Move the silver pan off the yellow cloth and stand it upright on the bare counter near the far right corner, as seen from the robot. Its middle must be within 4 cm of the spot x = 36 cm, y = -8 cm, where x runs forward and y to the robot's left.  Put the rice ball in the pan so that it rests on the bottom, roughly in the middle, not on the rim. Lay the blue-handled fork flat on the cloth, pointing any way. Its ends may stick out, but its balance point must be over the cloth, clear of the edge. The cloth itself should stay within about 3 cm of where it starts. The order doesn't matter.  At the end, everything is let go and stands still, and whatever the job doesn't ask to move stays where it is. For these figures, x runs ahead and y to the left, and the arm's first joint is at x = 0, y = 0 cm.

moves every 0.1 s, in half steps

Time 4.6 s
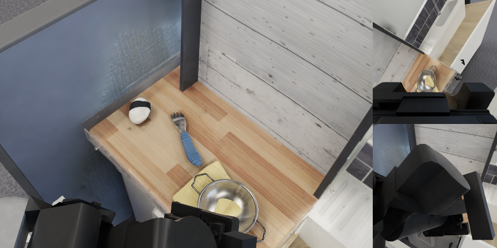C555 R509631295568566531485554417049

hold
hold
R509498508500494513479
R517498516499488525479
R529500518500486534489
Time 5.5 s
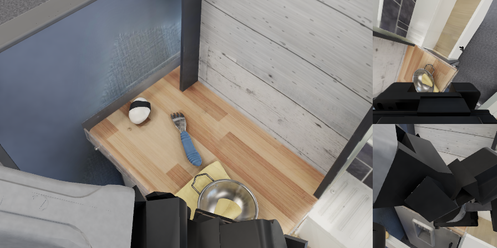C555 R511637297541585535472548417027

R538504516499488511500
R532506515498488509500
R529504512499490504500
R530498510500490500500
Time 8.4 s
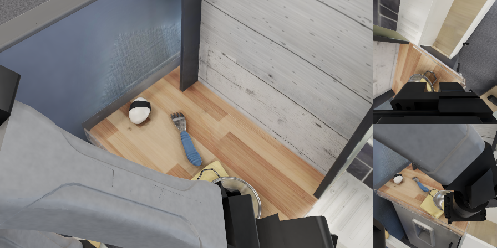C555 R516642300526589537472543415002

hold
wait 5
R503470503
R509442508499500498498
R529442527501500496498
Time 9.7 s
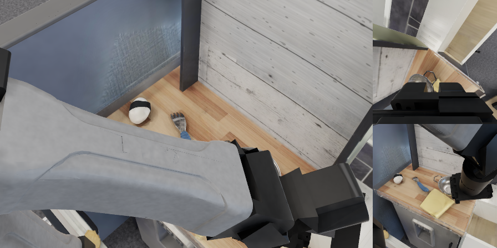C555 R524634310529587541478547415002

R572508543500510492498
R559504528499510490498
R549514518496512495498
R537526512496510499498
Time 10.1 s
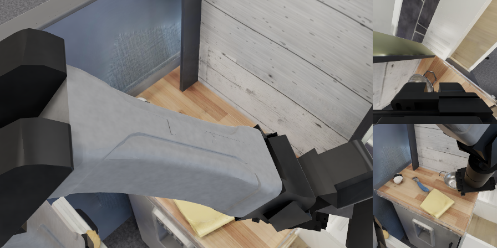C555 R532635316531586541478549415002

R531534512495510504498
R525528507495508504498
R519522501495508504498
R518518497494508502498
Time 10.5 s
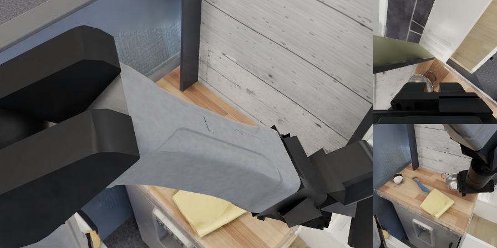C555 R534639317528587540476547415002

R513520494493508504498
R508524493493506504498
R506524494493506504498
R504524493494506506498
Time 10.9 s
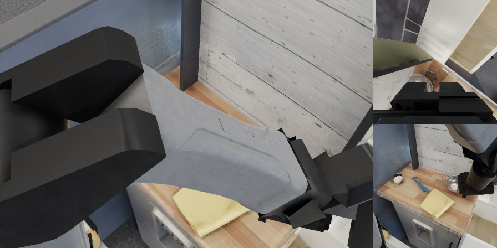C555 R534642317526588539474546415002

R505520494493506504498
R506514494494506502498
R506508494494506500498
R506506494496506499498
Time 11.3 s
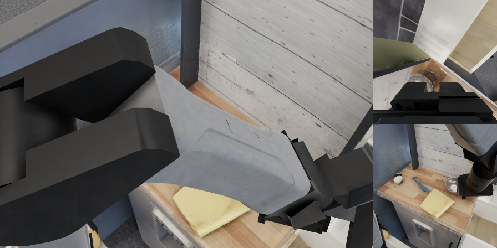C555 R534643317525589539474545415002

R506506494496506499498
R507506496496506499498
R507506496496504499498
R503506497
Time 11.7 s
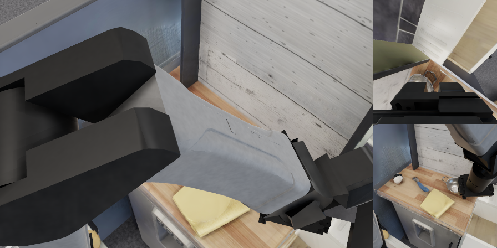C555 R534644317526589537472544414002

R501504498
hold
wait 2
R500500500500500500524
R500500500501500502524
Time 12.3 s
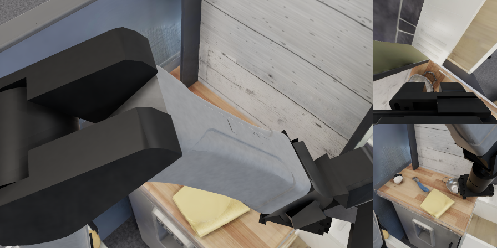C555 R535644316526589537472543414015

R500500500501500502521
hold
hold
R497500497
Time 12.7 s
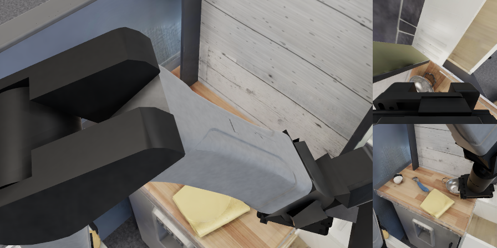C555 R535644317526589537472543414025

R497500497
R496500499
R496500499
R496500499
hold
R496500499
R496500499
R496500499
R496500499
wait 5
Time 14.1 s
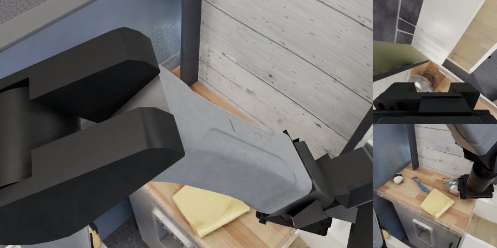C555 R535644316526590536472543414025

hold
R488470489499496498500
R478440477499492496500
R469432480497476489507
R469432486496462480507
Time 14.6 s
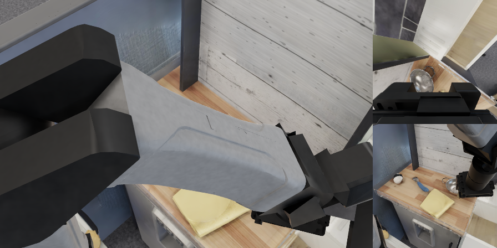C555 R531638314525590536476542412030

R466454498494452479507
R460474506492446481500
R459482510492444481500
R462484514494442479500
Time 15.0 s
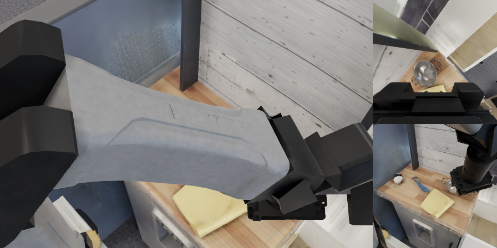C555 R527634315524589537500539408032

R462484514496442478500
R462486512496442478500
R458490513494442481506
R455494511494442481506
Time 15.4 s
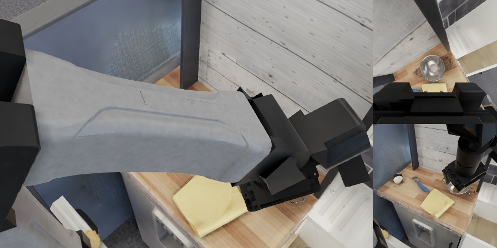C555 R524631317524588540528534410036

R455498511492444481505
R455500510493444483500
R457500511492444481500
R459502508492444481500
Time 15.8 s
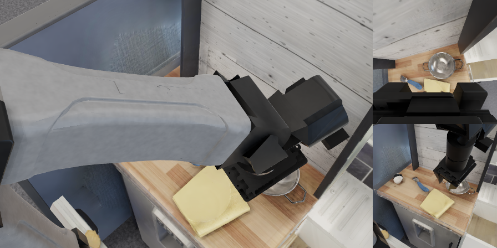C555 R519630320521588543554527420038

R461502508492444481500
R462504507490444482500
R465504509490444480500
R465506509490444480500
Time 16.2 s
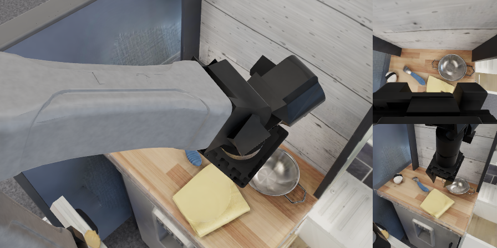C555 R514630324517588545575519437038

R466506506489446478500
R470506505487448479500
R472506504487448479500
R476506503487448479500
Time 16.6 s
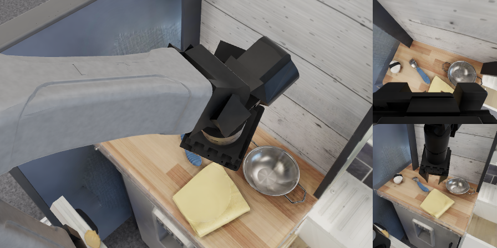C555 R509630327512588546590510458038

R478506503487448477500
R478506503489448476500
R478506504489448476500
R480506504489448476500
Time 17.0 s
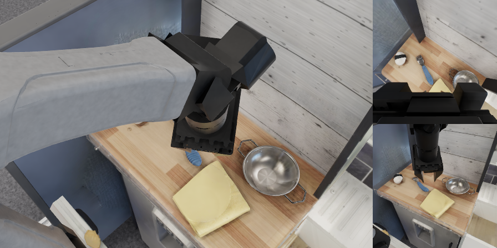C555 R506630331509589546598499482038

R486508496490462482500
R488508495490466482500
R488508495490468482500
R485506498491466484500
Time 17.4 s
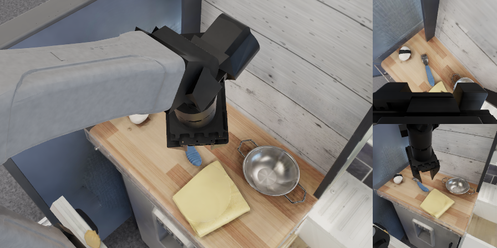C555 R504630332507589544600492500038

R485506498491464484500
R489506497491466484500
R487506498490464482500
R491506497492474486500
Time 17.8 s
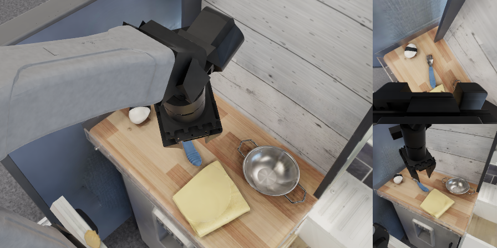C555 R502630334506590543598486517038

R495506491493484490500
R500506485496492493500
R500506485496494495500
R498506486497496497500
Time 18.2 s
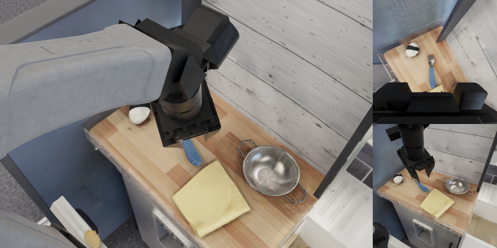C555 R501630335506590542597484521038

R496506487
R497506489
R500502494
hold
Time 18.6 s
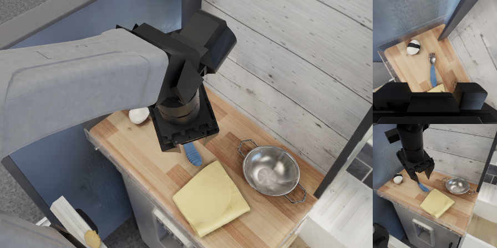C555 R501631333506591541596484522038

hold
hold
R501516510495498504500
R504532522488498510500
R506548525483496513500
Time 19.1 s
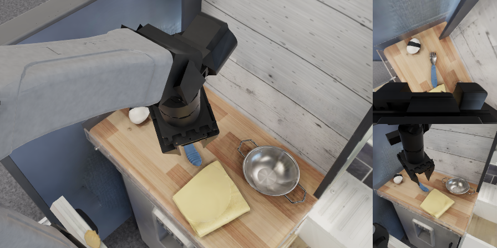C555 R501634333503593537596487524038

R507550531483496513500
R509532531490496507500
R509522531493496504500
R511520528495498504500
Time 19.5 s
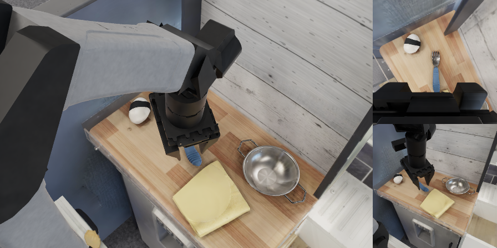C555 R500641335497596529596495526038

R509520524495498504500
R508520520495498504500
R507516523
R507516523497498503500
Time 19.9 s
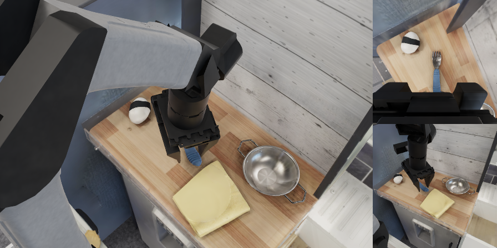C555 R500644335494596526596499527038

R507516523
R509518522497498503500
R508512520
R508508520
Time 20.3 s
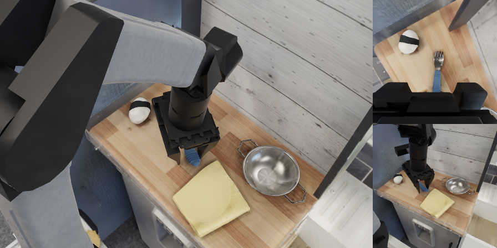C555 R500646335492597523596501528038

R508502520
R508500520
R508502520
R508502520
R507502517
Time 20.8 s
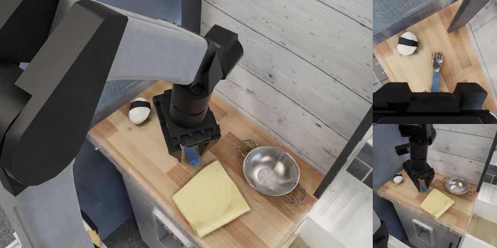C555 R500646337492597523596501528038

R505502509
R502500506
R502500506
R502500506
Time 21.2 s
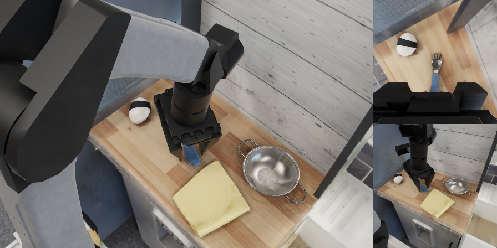C555 R501646337492597523596501528038

R501500504
hold
hold
R501500504502500499462
R501500502502500499462
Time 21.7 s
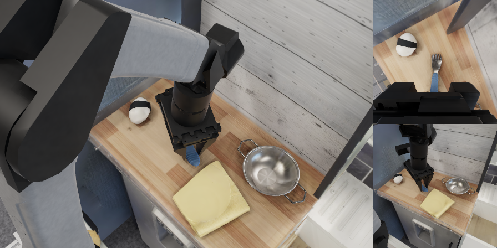C555 R501646337492597523596501528022

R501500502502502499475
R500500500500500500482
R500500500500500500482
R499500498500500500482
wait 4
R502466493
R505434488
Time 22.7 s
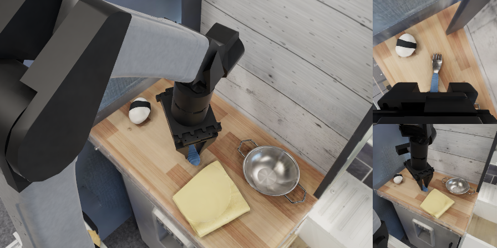C555 R501646338492597523596501528019

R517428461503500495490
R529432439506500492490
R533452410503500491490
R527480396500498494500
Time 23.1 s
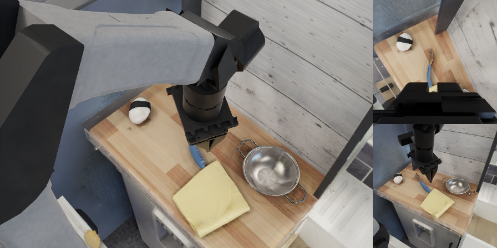C555 R508635332501595531596491525000

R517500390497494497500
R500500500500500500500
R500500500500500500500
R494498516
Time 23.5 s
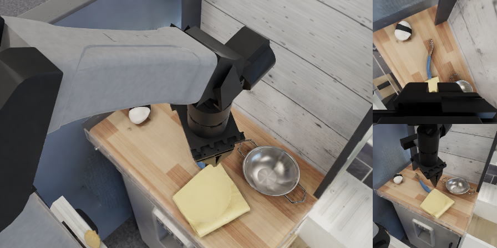C555 R510635327502595530596489527000

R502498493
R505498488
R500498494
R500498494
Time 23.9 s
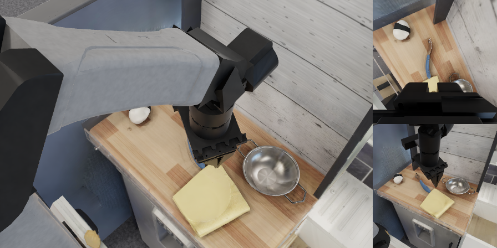C555 R511635327503595530596489525000

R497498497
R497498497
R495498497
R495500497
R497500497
